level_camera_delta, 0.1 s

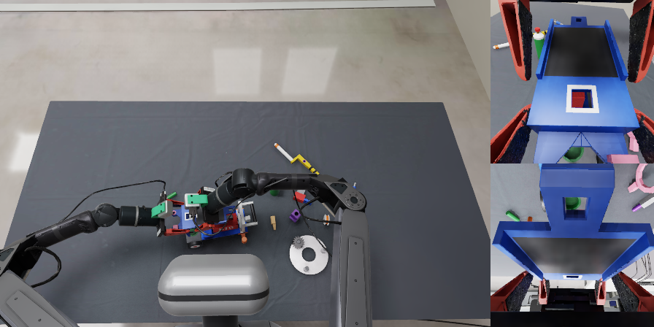R -130 1001 322, -64 76 -11, 14 -3 -99, 97. L -174 1020 315, 90 42 10, 13 -4 -99, 80. Camera 1208, 2 89 45, 100 -2 0

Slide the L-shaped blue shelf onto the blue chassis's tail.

R516479504500500499501 L500499501501500500459
